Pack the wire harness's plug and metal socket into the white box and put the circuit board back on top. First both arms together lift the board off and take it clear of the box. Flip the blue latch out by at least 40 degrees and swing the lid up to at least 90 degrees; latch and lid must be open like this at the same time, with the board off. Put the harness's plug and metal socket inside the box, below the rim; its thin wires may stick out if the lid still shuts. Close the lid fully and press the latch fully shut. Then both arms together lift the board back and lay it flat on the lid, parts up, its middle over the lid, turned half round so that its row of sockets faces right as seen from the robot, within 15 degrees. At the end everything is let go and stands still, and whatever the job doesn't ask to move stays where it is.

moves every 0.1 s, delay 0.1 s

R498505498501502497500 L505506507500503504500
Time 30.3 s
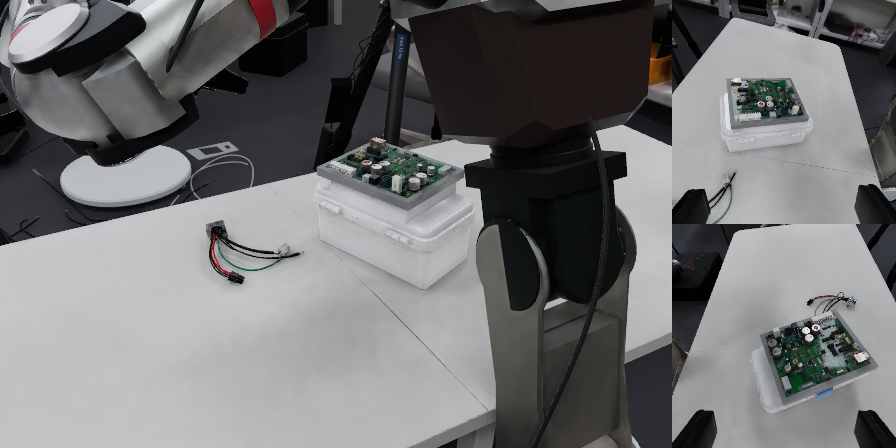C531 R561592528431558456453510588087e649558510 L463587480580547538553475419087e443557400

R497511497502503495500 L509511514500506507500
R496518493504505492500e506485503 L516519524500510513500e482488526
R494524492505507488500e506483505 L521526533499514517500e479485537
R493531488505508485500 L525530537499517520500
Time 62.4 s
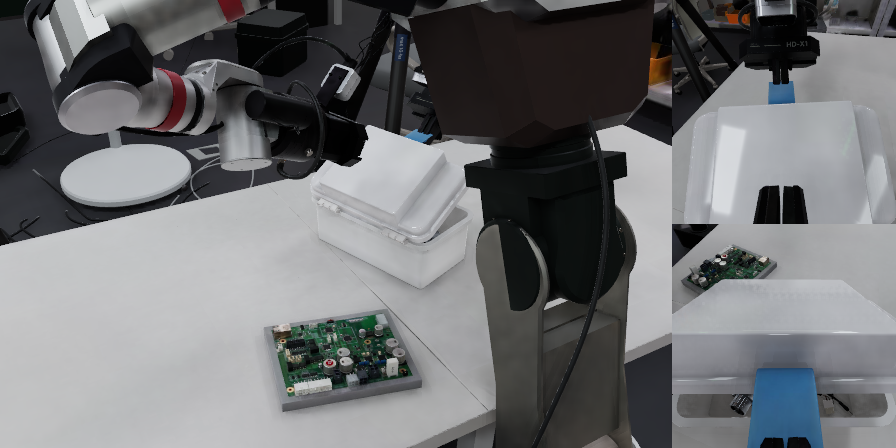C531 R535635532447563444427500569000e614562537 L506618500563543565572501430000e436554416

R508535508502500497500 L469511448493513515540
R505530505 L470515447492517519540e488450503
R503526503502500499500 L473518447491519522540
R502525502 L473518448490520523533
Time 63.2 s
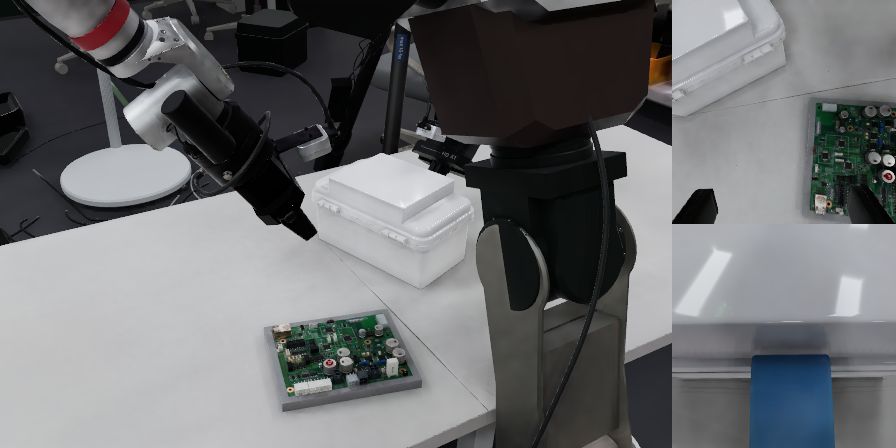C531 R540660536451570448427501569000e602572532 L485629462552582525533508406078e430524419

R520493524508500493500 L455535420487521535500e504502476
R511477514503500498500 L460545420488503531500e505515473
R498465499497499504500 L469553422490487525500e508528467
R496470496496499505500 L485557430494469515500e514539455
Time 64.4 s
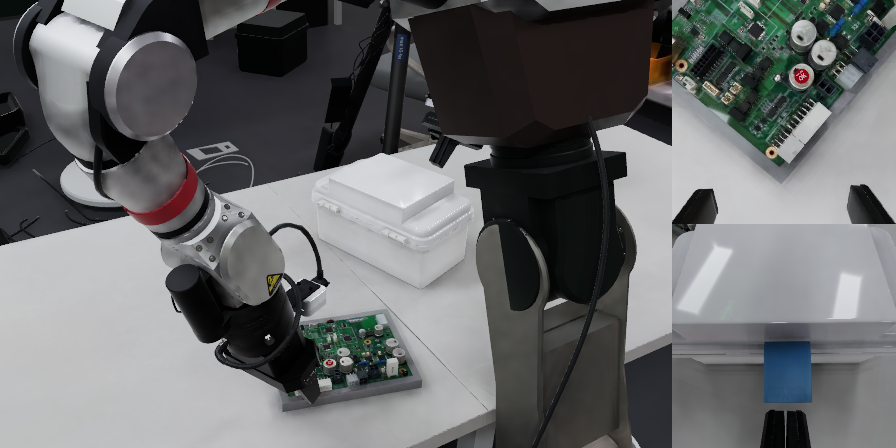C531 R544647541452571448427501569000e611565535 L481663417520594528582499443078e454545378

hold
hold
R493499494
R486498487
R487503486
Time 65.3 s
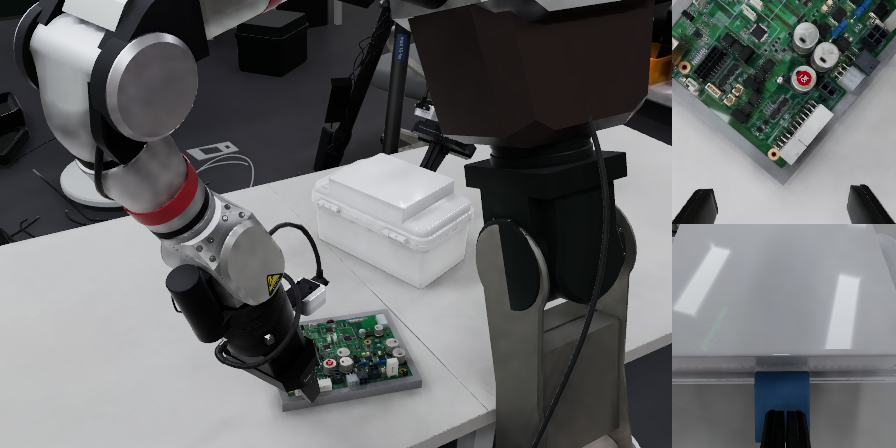C531 R539650537451571449428500569000e609568534 L481663418520594528582499443078e454545378

R501517499
R498515496
R494513493
R493508492
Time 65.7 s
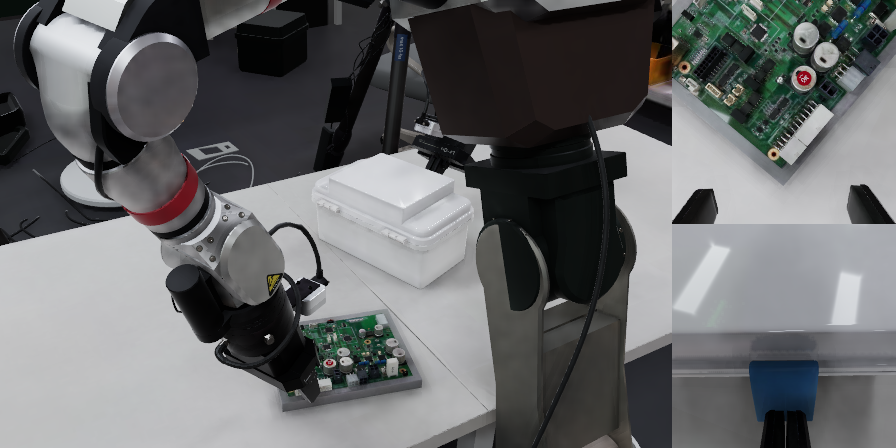C531 R539657536451571449428500569000e604571532 L481663418520594528582499443078e454545378

R494505493
R494503493
R494502492
R496501494
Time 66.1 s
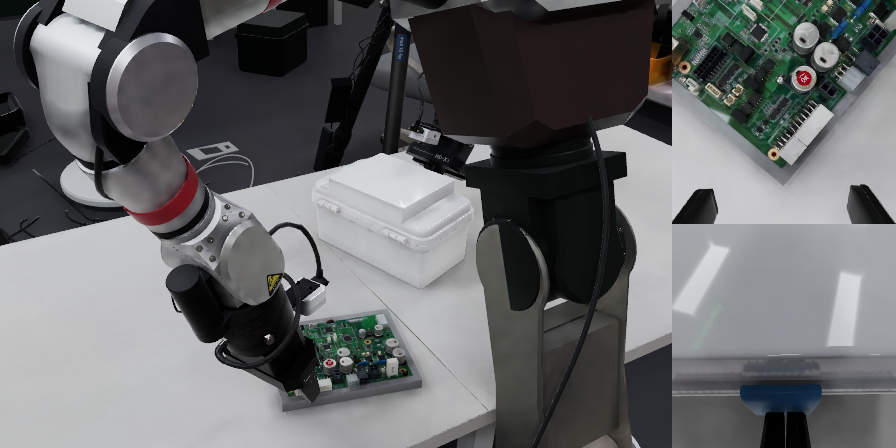C531 R537659534451571449428500569000e602573531 L481663418520594528582499443078e454545378

R498501496
R505493504
R511485510
R512483513
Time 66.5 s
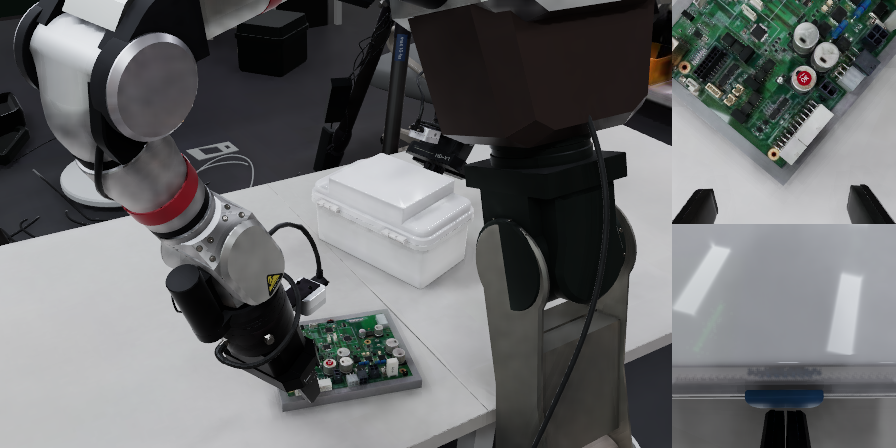C531 R538657535452571449428500569000e603572532 L481663418520594528582499443078e454545378

R510484511
R505491506
R500497502
R498498499
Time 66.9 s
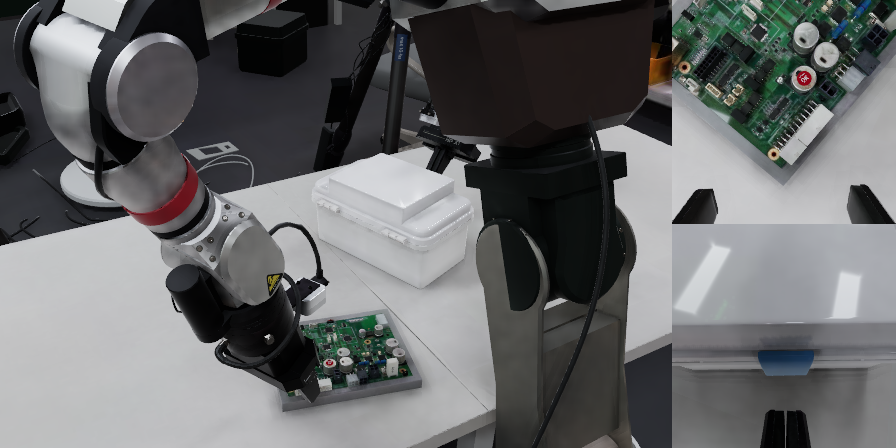C531 R542653538452571449428500569000e607569533 L481663418520594528582499443078e454545378

R498499499
hold
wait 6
R499489499501499499540
R498479497503499498540
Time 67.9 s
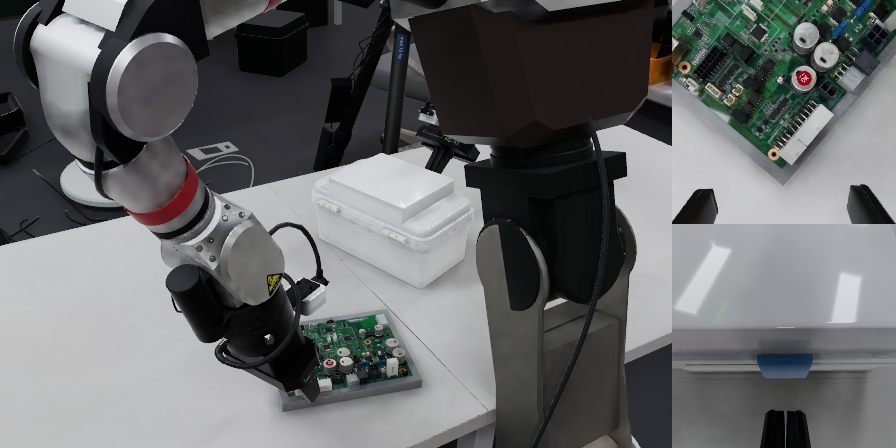C531 R541652538452571449427501569005e608567534 L481663418520594528582499443078e454545378

R495463494506499496540
R493452488507499494540
R485460470509497494534
R481474452511497493519
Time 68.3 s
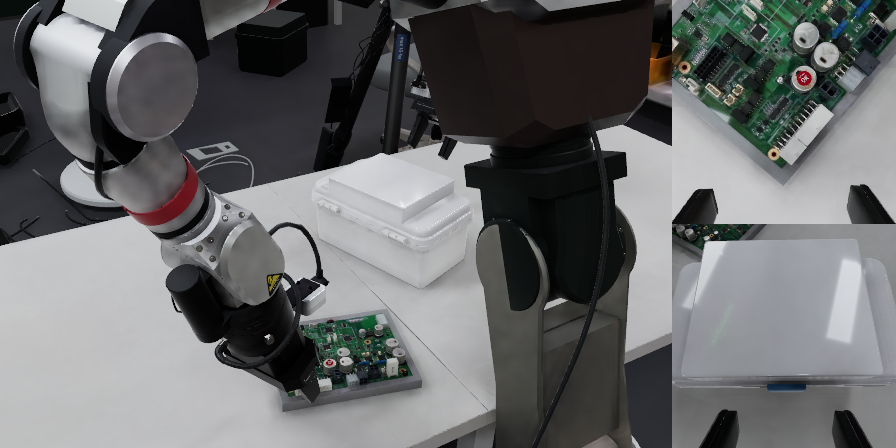C531 R538636534458579455428501569065e615557539 L481663418520594528582499443078e454545378

R480487441510495493506
R480496440510495493500
R478500438509495493500e462519499
R478500438509494494500e454527493
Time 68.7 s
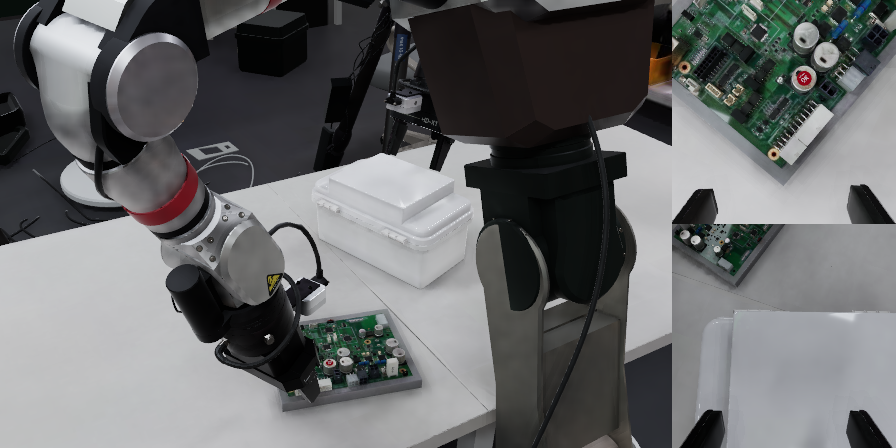C531 R529632510471589466425500566077e606554542 L481663418520594528582499443078e454545378

R478499439509496494500
R479500439509495493500
R480508441507494494500
R481517443506493495500
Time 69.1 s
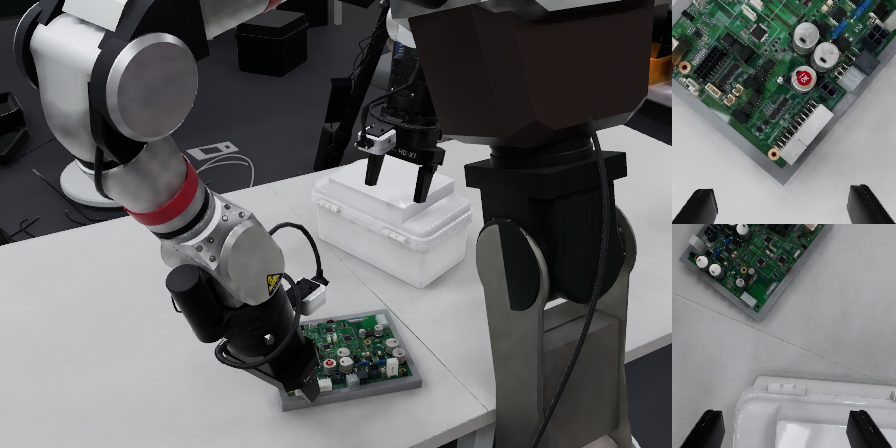C531 R520633484482596477421500562077e583565536 L481663418520594528582499443078e454545378

R488536457503491498500
R493551469499489501500
R500556481498491500500
R502551486498494501500
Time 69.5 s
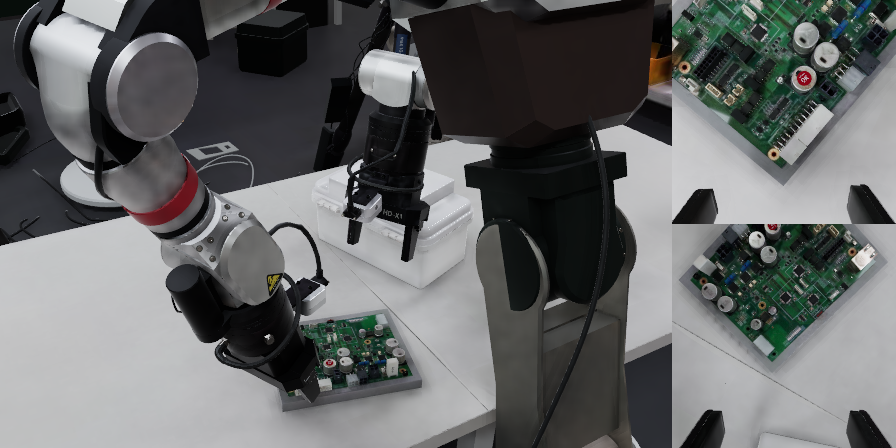C531 R514652467487596477412500548077e569574523 L481663418520594528582499443078e454545378

R503537493
R503524496
R501511498
R502503498
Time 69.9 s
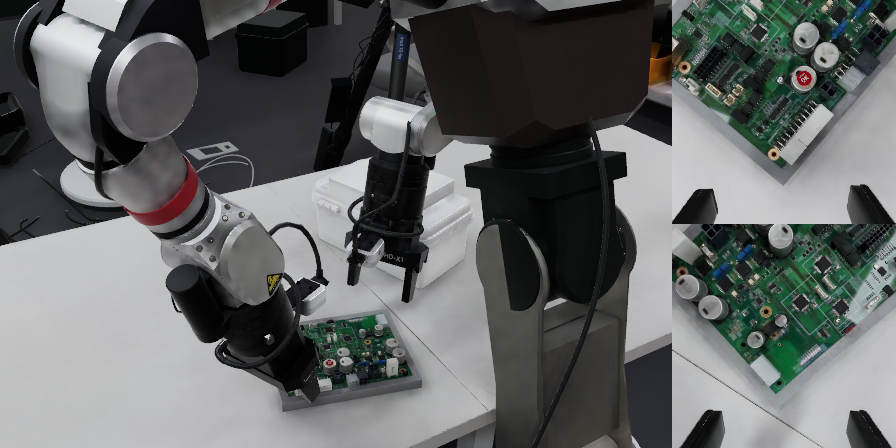C531 R515663465487596476412500547077e569579518 L481663418520594528582499443078e454545378

hold
hold
hold
hold
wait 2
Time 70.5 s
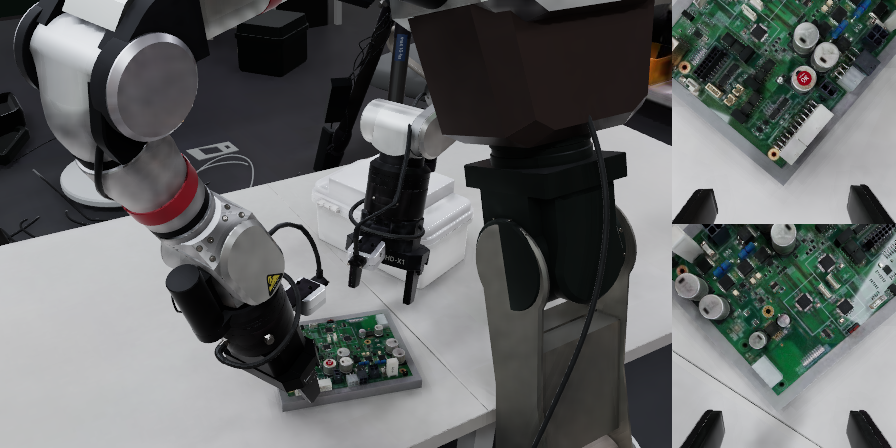C531 R515663465487596476412500547077e570579517 L481663418520594528582499443078e454546378

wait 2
R501510498500502500500 L500509503500502500500
R502519496500505500500 L500519506500505500500
R503521496500505499500 L500520509500505500500
R501519495500504500500 L500518509500504500500
R499516496500502500494 L502515507501502500494e506515503
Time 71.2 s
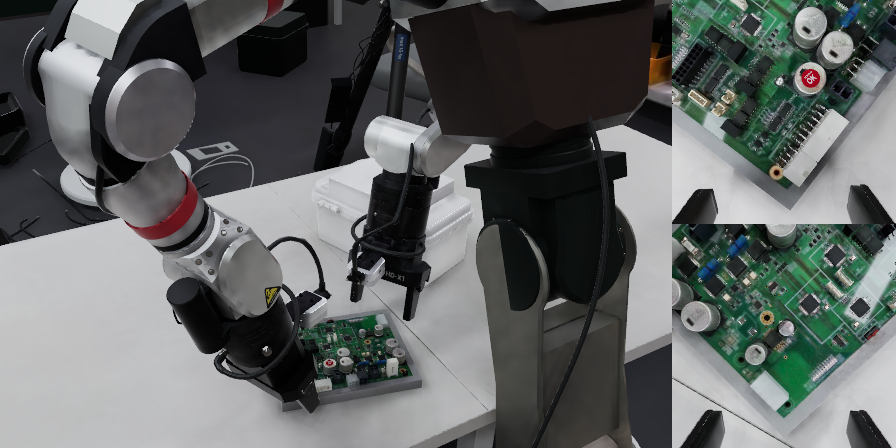C531 R515671463485596477415500552077e570582513 L481671420522594526578499438078e454552382

R499513497500500499494 L503512505501501500494e510513499
R499507499500500500488 L503506502500499500488
R500502499500500500488e503504495 L501501502500500500488
R499501499501500500488e503504495 L501500501499500500488
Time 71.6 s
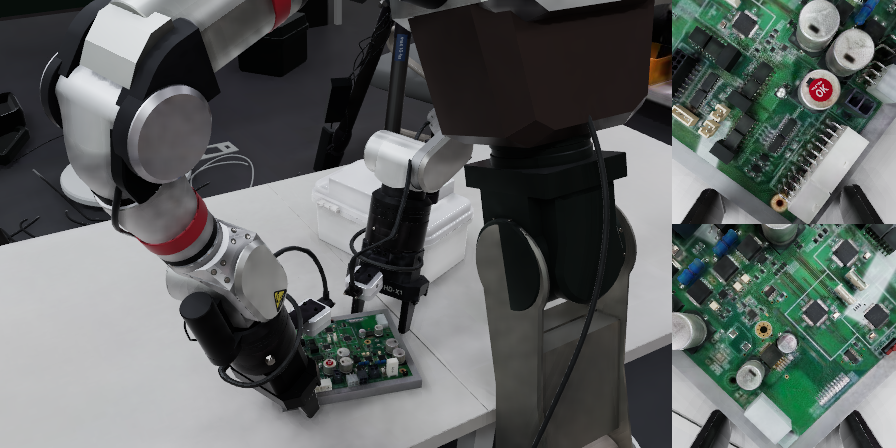C531 R515674462485596476415500552066e570584510 L482674422522594527578500437066e455556382

R498501499500501500488 L502500502499500500488
R498500498500501500488 L502500502500500500488
R498500498500500500494 L503500503501500499488
R498499498499500500494 L503499503501500499494
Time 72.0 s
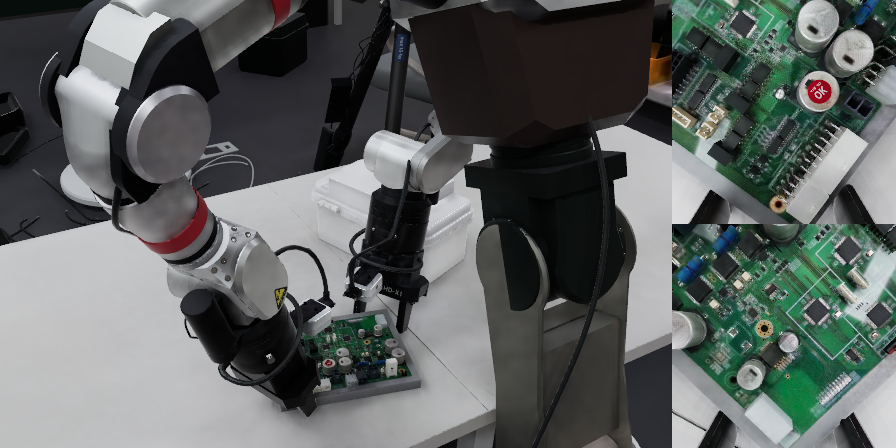C531 R515674462486596478415500553060e571585509 L482674421521594526578500437059e455556382

R498496498499500500488 L503496503501500499488e505498495
R498491498499500500494 L503491503501499499488e505495493
R498488497499500501488 L504488504501498499488
R496486497499500502488 L504488505501500499491
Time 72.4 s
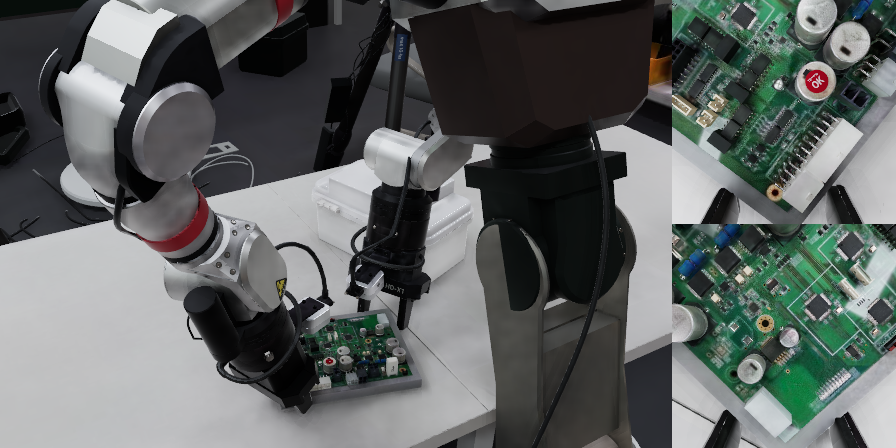C531 R516673462487597478415501553055e571584510 L482672421521595525578499438048e456554380

R495486497499500502488 L504488505501500499492
R494490496499500502488e502501499 L504492506502500499494
R493494496499500501490e501502497 L504496506502500499494
R494496495498500501491 L505498506502500499504
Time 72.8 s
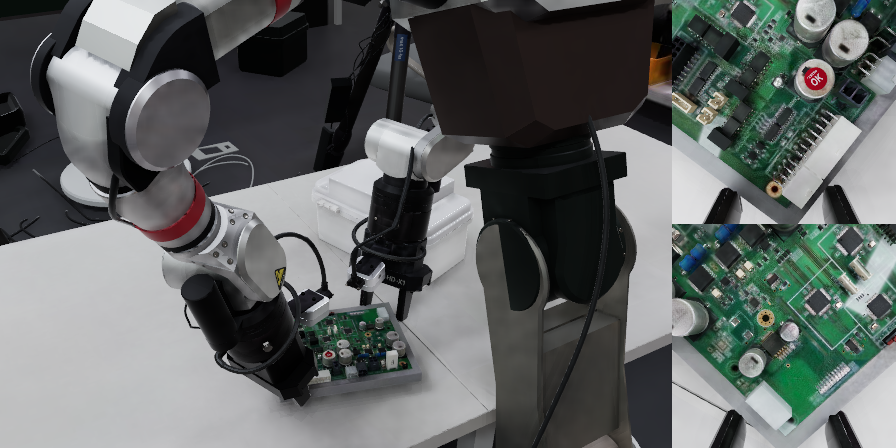C531 R516670463487597479415500553049e572584511 L481670420521595524578499437047e456552380

R494496494498500502492 L505498507
R495496494498500502494 L505497507
R495496494498500502494 L505497507
R494496494498500502504 L505498507
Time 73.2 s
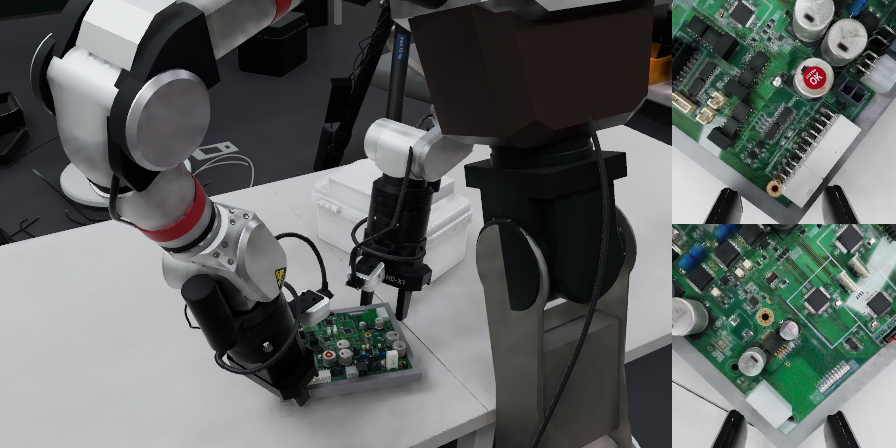C531 R516670463487597479415500553047e572584511 L481670420521595524578499437047e455551379

R494496494 L505498507
R495496494 L505498507
R495496494 L505498507
R494496494 L505498507
R494496494 L505498507
R494496494 L505498507
R492488496 L502490509
R490480498 L500481511
R486467502 L496469515
R483458504 L494460517
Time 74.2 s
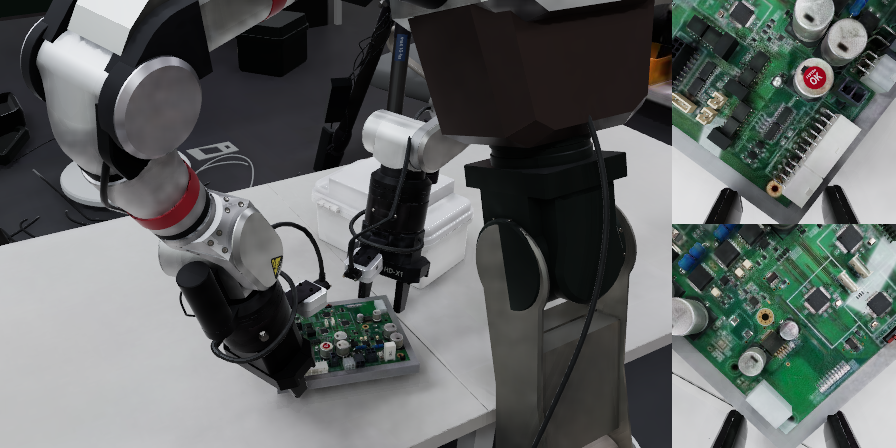C531 R515665464487597479415500553047e571583513 L480665421521595524578499437046e453547380

R480450507 L492453520
R480446509498499502500 L492448521
R482449517498498502500 L495451529502499498500
R485453525498498502500 L499455535502498498500
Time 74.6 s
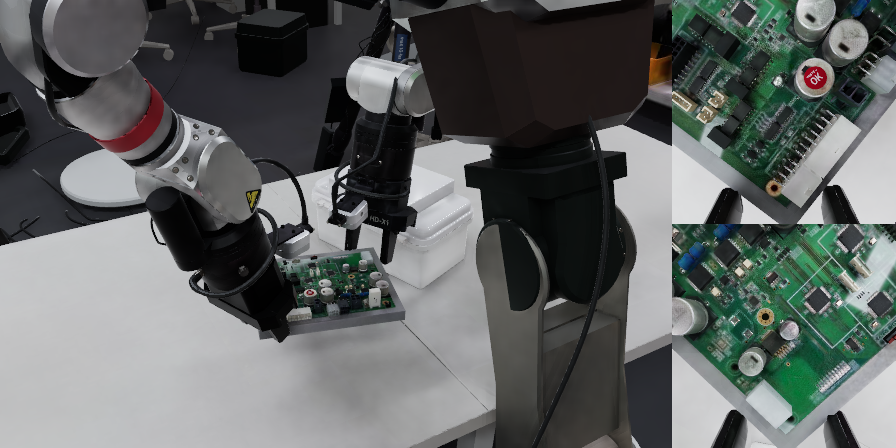C531 R510647470488597479415501553047e569576521 L475646428520595524579499438046e446532382

R490464539498496503500 L506465548503497499500e494495507
R495473549498494503500 L513474557502497499500e499520503
R498481555498495502500e516470530 L518481564503495499500
R500486557498495502500e516471526 L519486565504495499500
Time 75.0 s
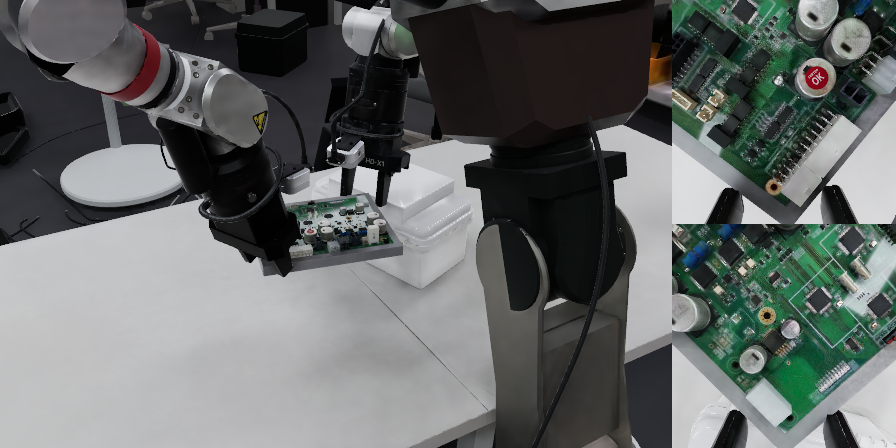C531 R509634493489597476411501546046e574565533 L477634448518596524583498444045e444536388

R504490557499495502500 L525488566504495498500
R507492555498494502500 L528489564504494499500
R513494552498494502500 L535491561504494499500
R517495549498494502500 L539492558504494499500
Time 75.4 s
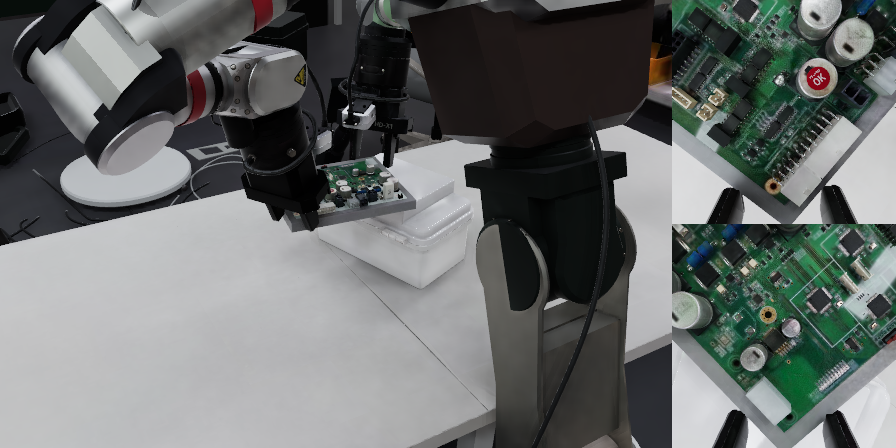C531 R514632515491596475407501538046e581557541 L486632468515596525587499451044e447559396

R523499541498493502500 L545495551503493498500
R527502534498494501500 L549498544503493498500
R524503524497495501500 L544499536503495499500e515524552
R518501518497495501500 L536498531503496499500e494503558
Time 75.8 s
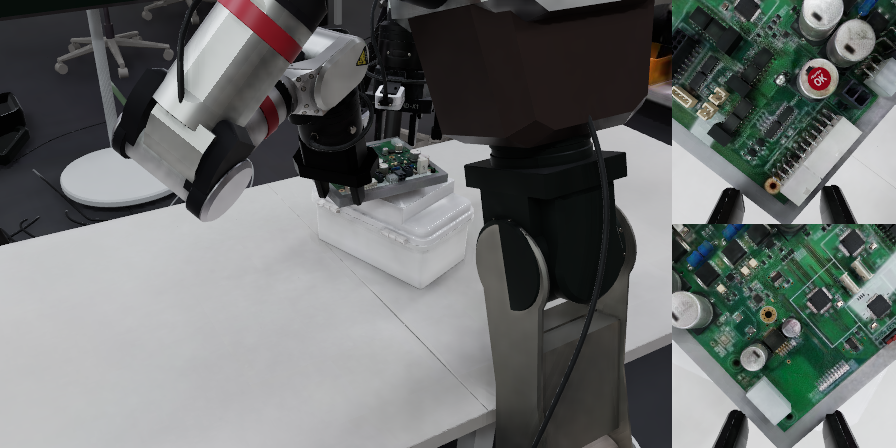C531 R526633535493596475404500528046e591553544 L503632484512596526592499462044e458581416

R510504510497496501500e505495502 L525500524504498500500
R506507504497498501500 L518503519504500500500
R500508497497499501500 L511505512503500499500e497497516
R496508493497500502500 L505505509503500499500e490492514
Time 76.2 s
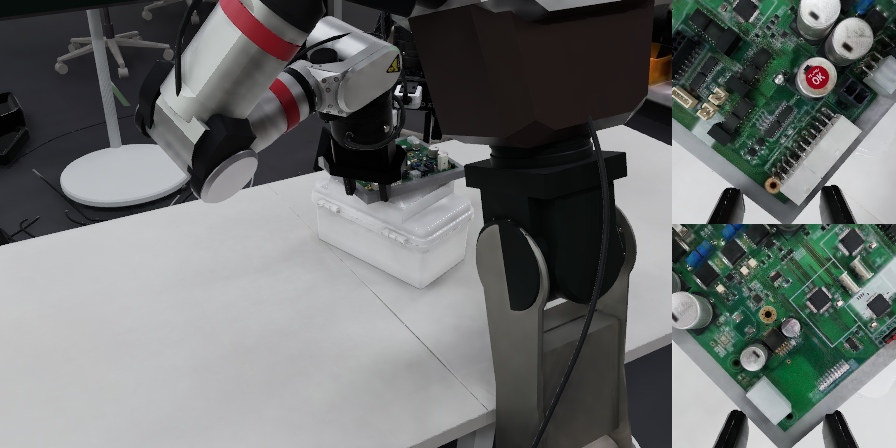C531 R533636542495596474403501524045e594552544 L512636490511596527594499466044e459583430

R494507490498499502500 L502504508
R494505490 L503503507
R494502491 L503499508503500499500e495496507
R494500490497500501500 L503497507503500498500e495495507
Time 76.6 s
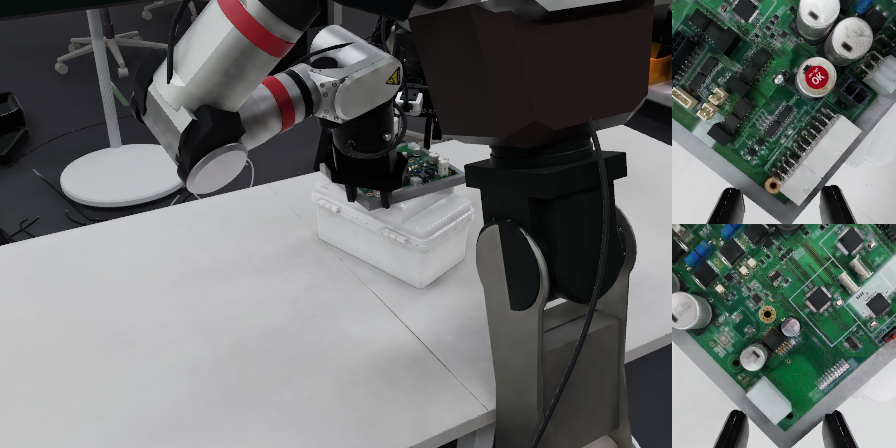C531 R532639542494596474403501524045e594553544 L512638491511596528594500465044e457581432

R494500490497500501500 L503497507
R495499490497499501500 L503497507
R495499489497499501500 L503497506
R494499489497499501500 L503497506
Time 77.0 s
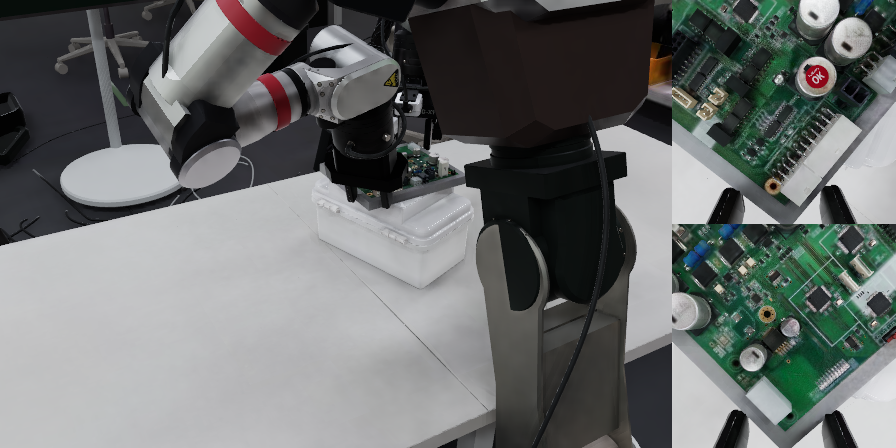C531 R532639542494596474403501524045e593554544 L512638491511595528594499465044e455580433

R494498489497499501500 L503497506
R494498489497499502500 L503497506
R494498489497499502500 L503497506
R494498489497499502500 L503497506
R494498489497499501500 L503497506
R494498489497499501500 L503497506
R494498489497499502500 L503497506
R496497495497499502533 L501496503502500499535
R498496501497499501533 L500495500502500499535
R499487504499500500520 L499486498501500500521
R500478502 L498479497e487487514
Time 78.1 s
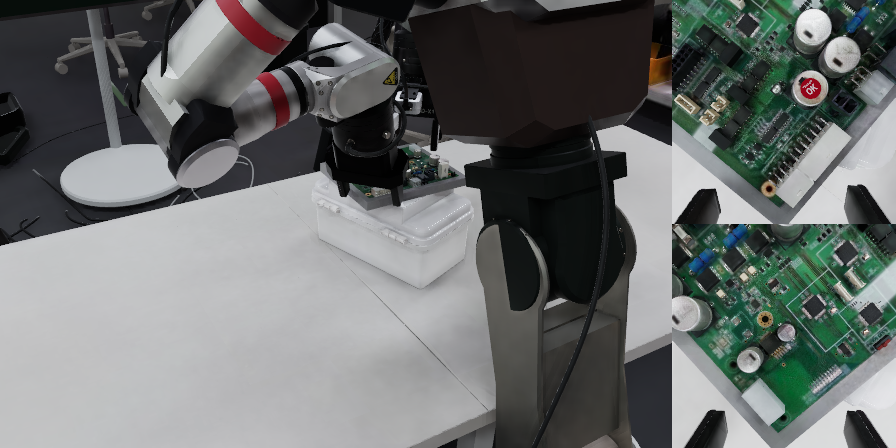C531 R532638541494595471403501523075e594553544 L512636491512595530594499465076e454579434

R503473498501509500500 L495475503500509500500e476475524
R508472496501518500500 L489475506499519501500
R514485494501526500500 L483487512499527501500
R518499492500533499500 L481500515499533501500
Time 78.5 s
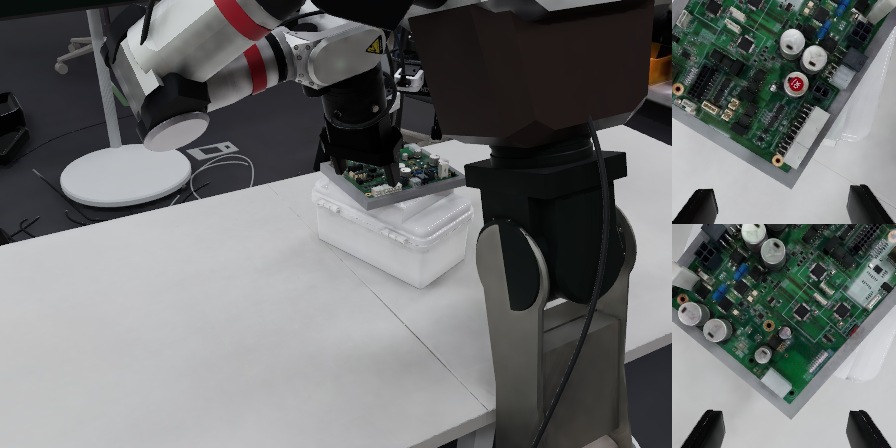C531 R534628540488596474410501543077e601548545 L510627492518595525584498446077e446570441

R522503487500534498500 L477505518499534502500e482464522
R522502485500534499500 L477504520499535502500e488468524
R522501478500534500500 L476501527500534502500
R522501473500534499500 L479499530500534501500
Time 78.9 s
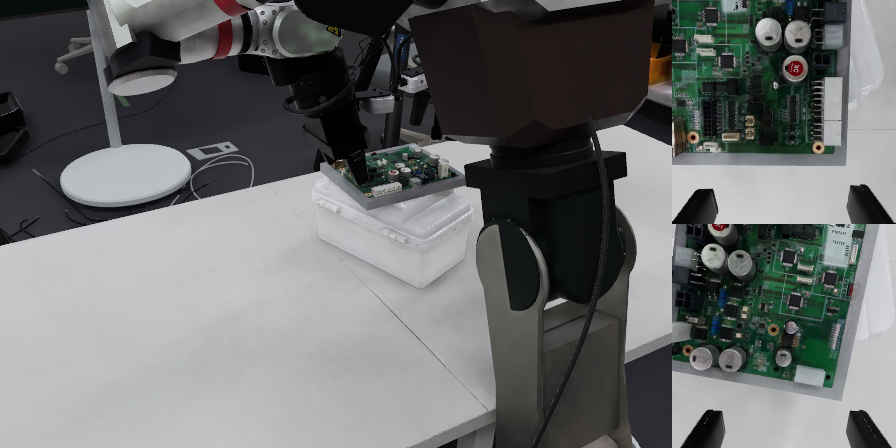C531 R542628535478596483445502583077e615546543 L502629499527596510544497410077e440557449

R518500468499533500500 L484499533500534500500
R514500467500534500500 L487500534500534500500
R511502467500533500500 L491501535500533501500
R508503465500533501500e509534481 L494502535500533501500
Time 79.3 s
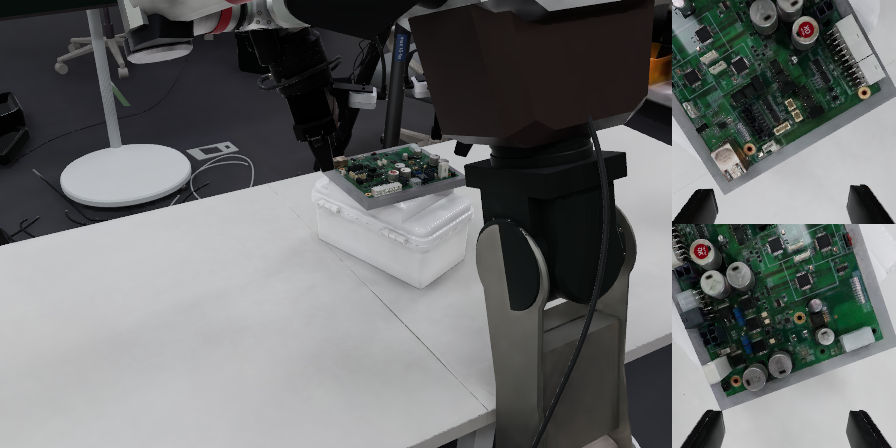C531 R549629522473596497495502600077e625548539 L495629513528596495492498400077e445553462

R505503473500524500500e504530483 L498502526500524500500
R503502481499515500500 L499502518500515500500
R501501492500507500500 L499501508500508500500e508492513
R500500497 Le501491506
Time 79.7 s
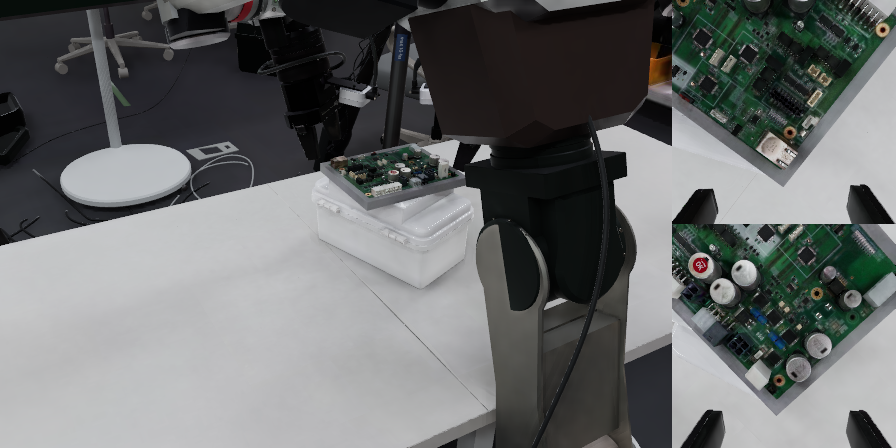C531 R551630512473596505527502596077e626558533 L494630523525596487460498408077e453553473

L497500500
hold
hold
R499510500 L502509500
R497519499500502500500 L505519500499501501500
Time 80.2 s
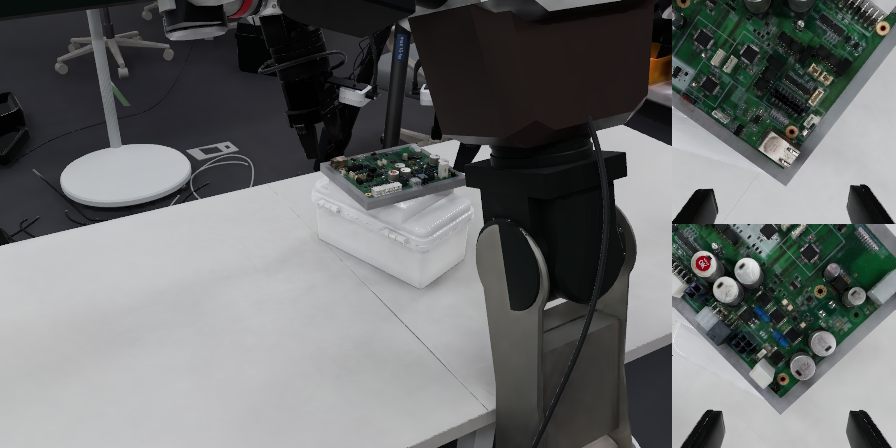C531 R551631512473596506527502596077e626560532 L494631523525596487459498409077e454551475

R498522498 L506522498499502500500
R497519499500502500500 L506519499
R497516500500501500494 L505516499500501500494e507502505
R496513500500500500494 L505513498500501501494e506500505
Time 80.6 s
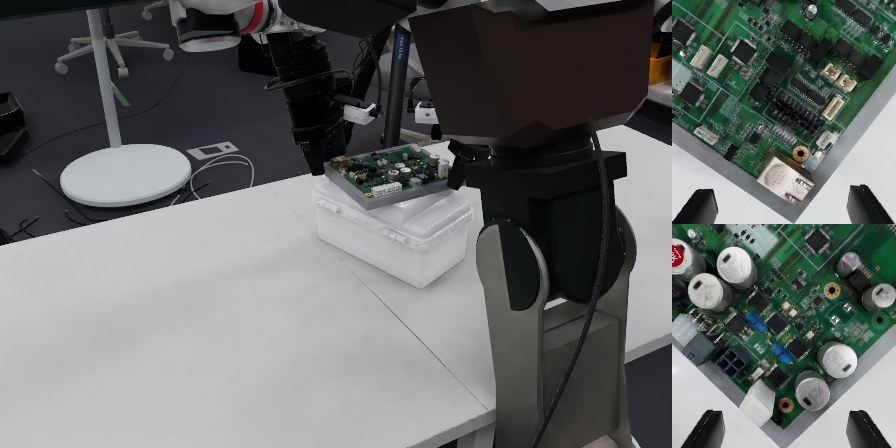C531 R549638511473596506530502595076e625564530 L497639523525596486458498409076e457555476

R497507501500500500488 L502506499500500501488
R499502501500500499488 L502502499500500500488
R499501501500500499488 L502500499500500500488
R497501502500500500488 L503500499500500500488
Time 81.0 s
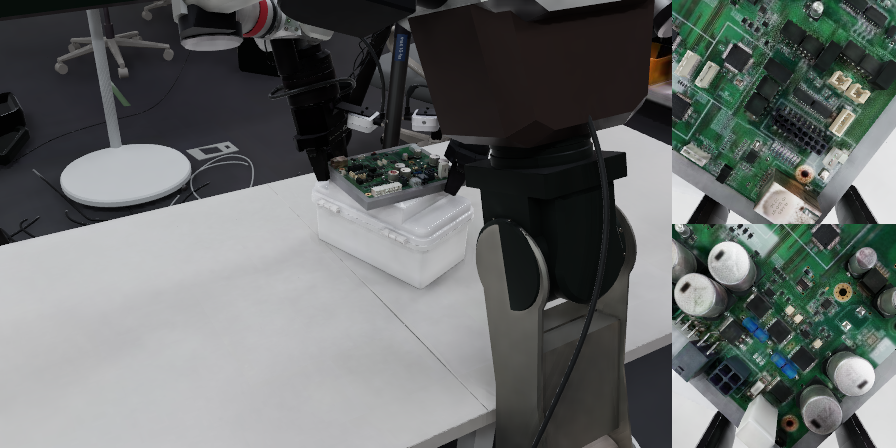C531 R548641511473596506530503595061e623566530 L498641523524596486457497410061e458555477

R497500502500500500488 L503500499500500500488
R496499503501500501488 L504500499500500500488
R495497503501500501488 L505498499499500499488
R495494503501500501488 L506496499499501499488
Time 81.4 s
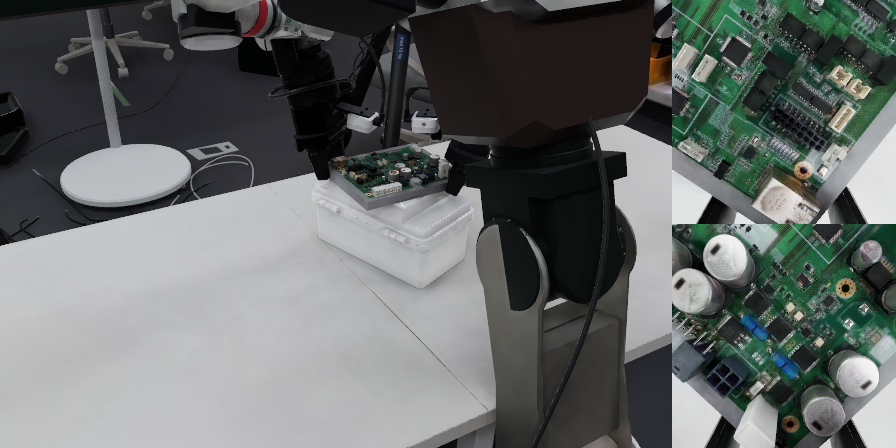C531 R549641511475597505530503595053e623566530 L497641523523596486458497409052e458554477

R495489503501500502494 L506491499500501499490
R494484503501499503489 L507486499500501498492
R493482504501499502494 L507484499500501498494e495487503
R493482505501500502490 L507485499500500498494e496486504
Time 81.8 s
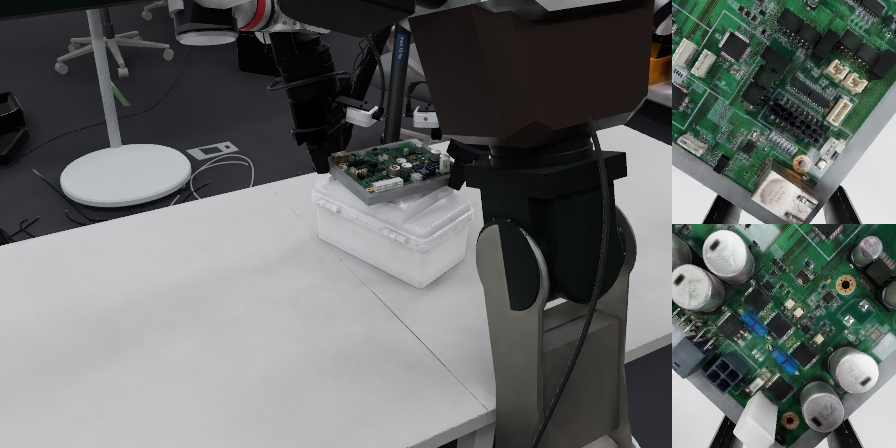C531 R550638510476597505530503595050e623565530 L497637522523596486457497410048e457552477

R492488505501500503494 L507491500500500499504
R492494504501500503494 L507497500
R493496504501500503494 L508499499
R493496504501500503504 L508499499
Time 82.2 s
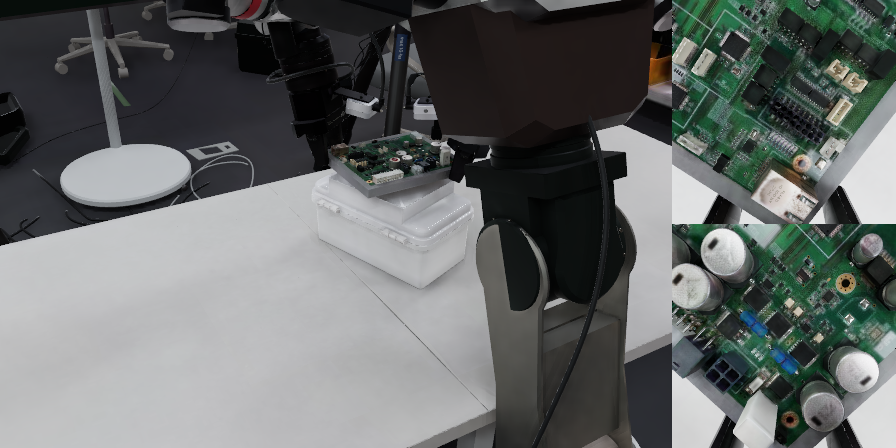C531 R549636511476597505530503595049e623564531 L496635523522596486458497409048e456549477

R493496503 L508499499
R492496503 L508499499
R492496503 L508499499
R493496503 L508499499
R493496503 L508499499
R492496503 L508499499
R492496503 L508499499
R493496503 L508499499
R493496503 L508499499
R493496509501493503500 L507499493500494498500
R494496515501486503500 L506499487500487498500
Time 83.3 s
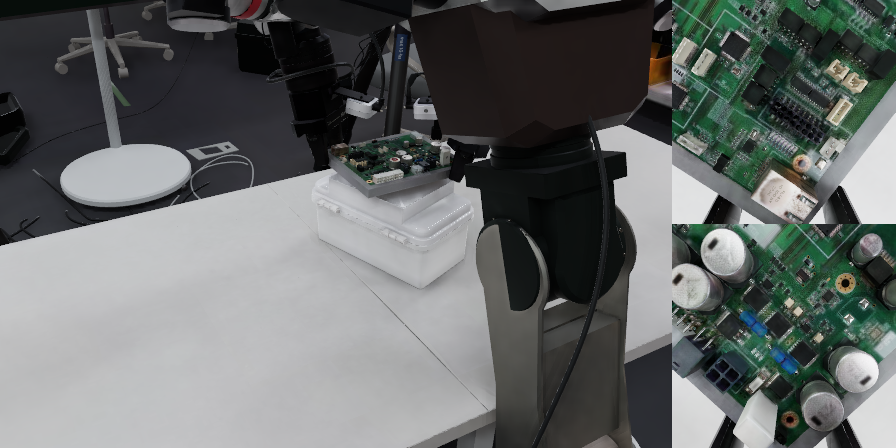C531 R550636511476597504526503596048e623562532 L496635522523596487462497407047e454549476

R492497521501481503500 L505499482500483498500
R491497523501478503500 L506499480500480499500
R489496523501478504500 L509499480501478499500
R487496522501478504500 L510499480501478498500
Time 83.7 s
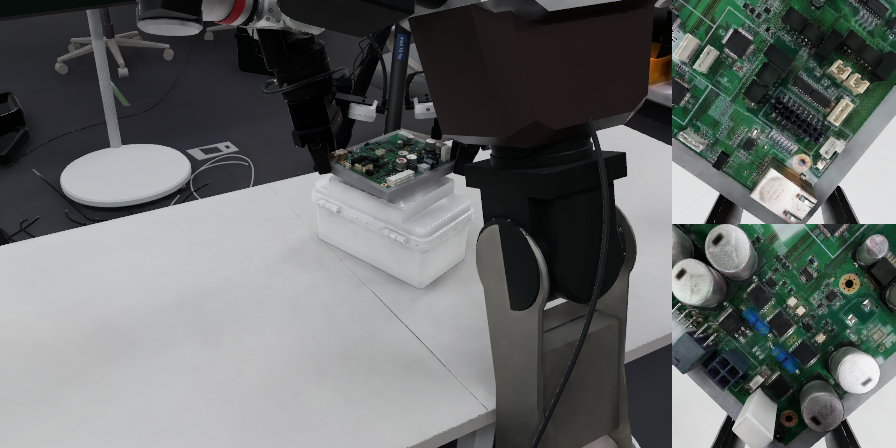C531 R550636519475597497499503600048e624555536 L495635515524597493488496401046e448548470

R484497521500477504500 L512499480501479498500
R483497520500477504500 L514498482501479498500
R482496518500478504504 L516498483502479498500
R480496516500478504500 L517498484502479498500e494511483
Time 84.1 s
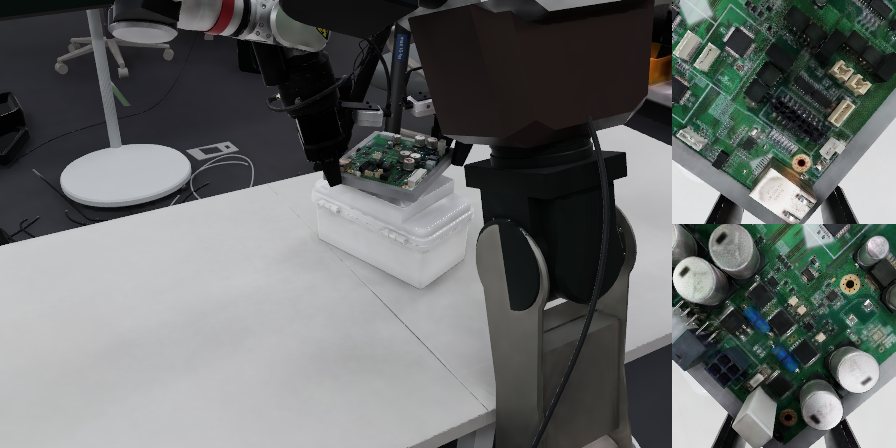C531 R548637528477597489465502594047e620549540 L497635506524597502523497403045e442548462

R477497514499478503500e480504505 L518498485502479498500e497514484
R476497513499478503500e478507504 L518498487502478498500
R475497510499478503500 L520497489502479498500
R475497508498478503500 L521497491502479499500
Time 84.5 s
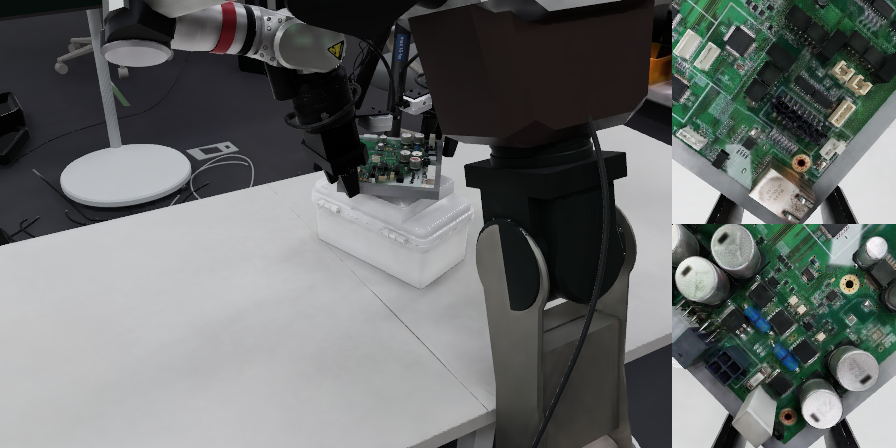C531 R542637536481596482435502576047e612550543 L502636498521597511555497416045e441553456

R475498506498477503500 L523497493502479499500
R474498504498477502500 L523497495503479499500
R474499501498478502500 L522498497503479499500
R475500498498480502500 L522498499503480499500
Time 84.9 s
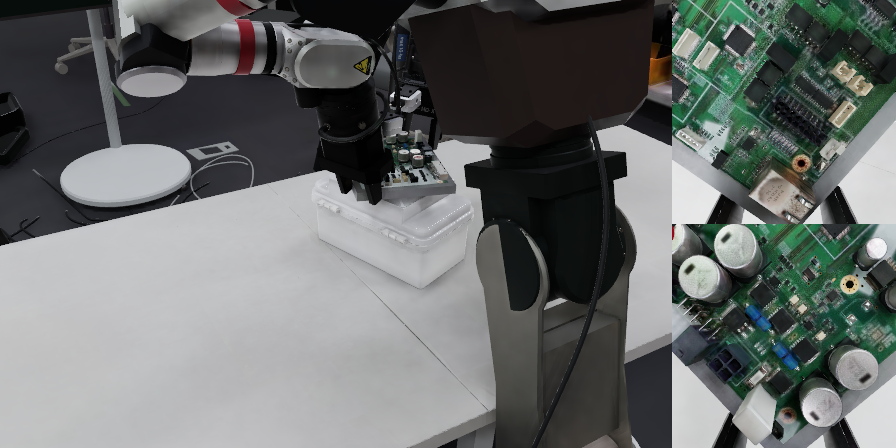C531 R533637542488596476411501546046e599552544 L510637491514597518582499443045e445562453

R483504495498487501500 L516502503503488498500
R489507493498494501500 L510505507503495498500
R493507491497498501500 L506505508503498499500
R494506491497499501500 L504503508
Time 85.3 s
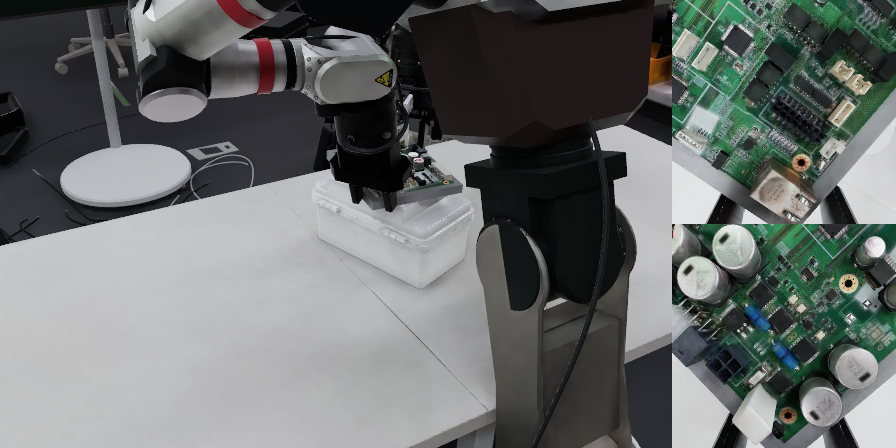C531 R530640543491596475407501536046e592554544 L514639490512597520588499453045e448568452

R494503490497499502500 L503500508e500496506
R495500489497499502500 L502499507e499495506
R495499489 L502498507
R495499489 L502498507
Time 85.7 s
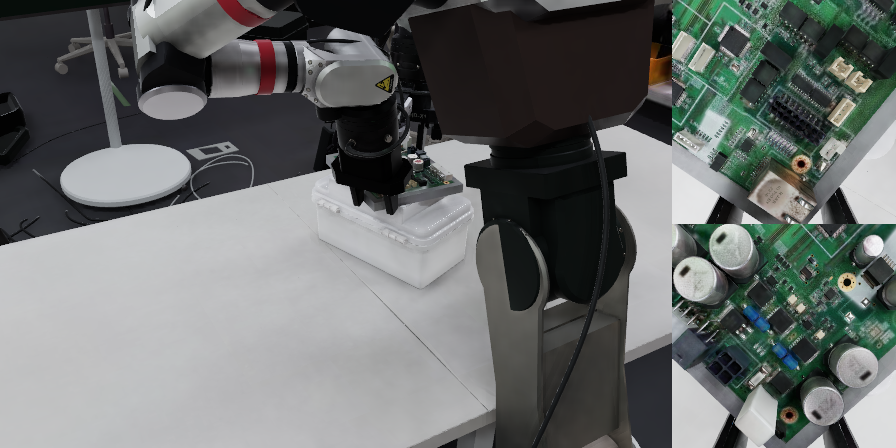C531 R530641543491596475406500535046e592554543 L514640490512597520588499453045e449567453

R495499489 L502498507
R495499489 L502498507
R495499489 L502498507
R495499489 L502498507
R495499489 L502498507
R495499489 L502498507
R495499489 L502498507
R495499489 L502498507
R495499489 L502498507
R497498495497500501524 L501497503502500499526
R498497501497500501524 L500496499502500499526
R501495506499500500515 L497493495501500500514
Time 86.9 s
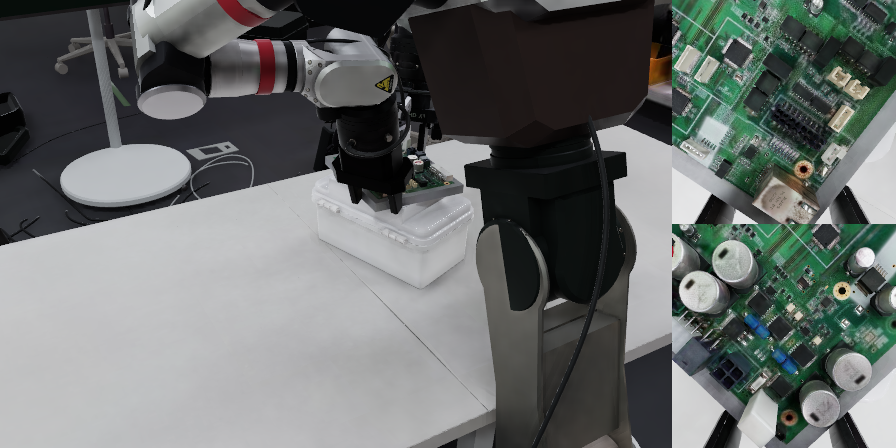C531 R529641542490596472406500535061e592554543 L514640491513597522588499452062e448567453

R502491508 L497492493
R501486509 L497488492
R501483510 L497484490
R501482511 L497484491
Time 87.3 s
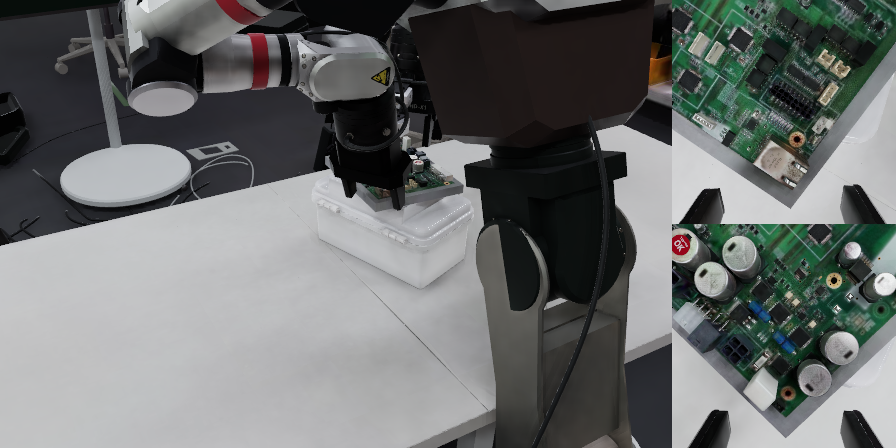C531 R530637545490595472406501535069e592553544 L513635488513597522588499452069e446565451

R502483511 L496485492
R501488509 L497488494
R501492506 L498492496
R501495504 L499496498
